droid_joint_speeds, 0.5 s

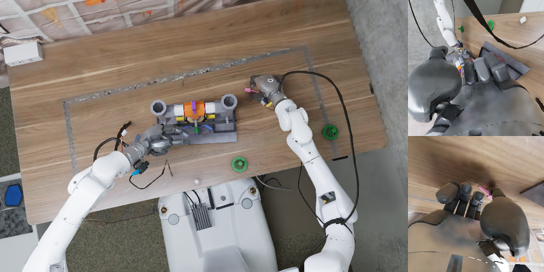R joints -35 -36 -27 -79 -39 -8 25, 659 -259 10, 10 24 -96, -93 36 -1, 18, tips -45 -145 237, -44 -172 236, -11 -127 172, 11 -127 167, 23 -134 139. L joints 11 68 41 -123 -80 49 -6, 466 39 303, -41 -88 -26, 57 -2 -82, 33, tips -73 143 220, -73 187 221, -32 148 127, -13 151 125, 2 166 111. Camera 290 20 1384, 16 -3 -99, -21 -98 0

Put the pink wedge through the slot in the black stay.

[0.00, 0.00, 0.00, 0.01, 0.01, 0.01, 0.00, 1.00, 0.015, -0.020, -0.012, 0.007, 0.017, -0.008, 0.000, 0.000, 0.000, 0.000, 0.000, 0.000, 0.000, 0.000, 0.000, 0.00, 0.00, 0.00, 0.00, 0.00, 0.00, 0.00, 0.63, 0.000, 0.000, 0.000, 0.000, 0.000, 0.000, 0.000, 0.000, 0.000, 0.000, 0.000, 0.000, 0.000, 0.000, 0.000]
